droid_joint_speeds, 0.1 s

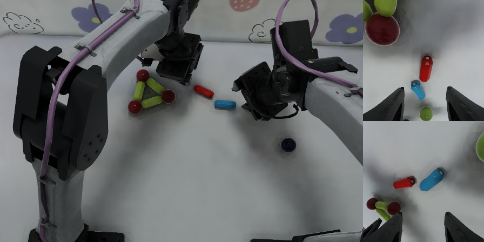R joints 11 93 57 -35 -19 66, 329 -110 94, 25 38 -89, -73 -53 -43, 40. L joints -25 125 102 -63 14 -96, 384 9 86, -2 -25 -97, 95 -32 6, 40. Camera 48 1 721, 33 3 -94, 4 -100 -2

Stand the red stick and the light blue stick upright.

[0.15, 0.27, 0.35, -0.32, 0.09, 0.76, 0.56, -0.04, 0.10, 0.18, -0.11, 0.08, 0.06, 0.55]
